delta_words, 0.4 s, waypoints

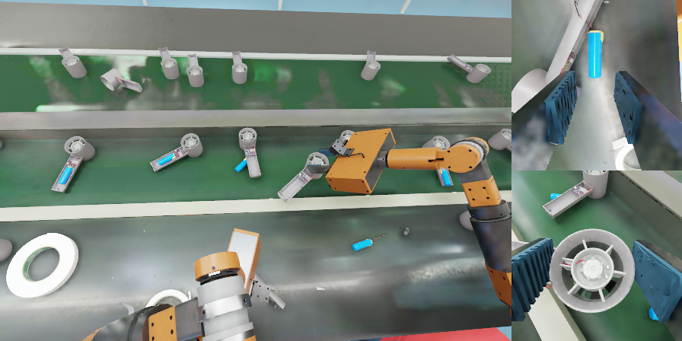R 197 518 329, -57 71 41, 58 -1 82, 54. L 8 550 26, 11 99 -3, -23 0 -97, 30. Camera 621, 5 87 49, 100 -6 0

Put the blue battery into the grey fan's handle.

R left 1 up 2 near 1 tipaway 0 close 10 L right 6 down 36 near 2 tipaway 0 open 1
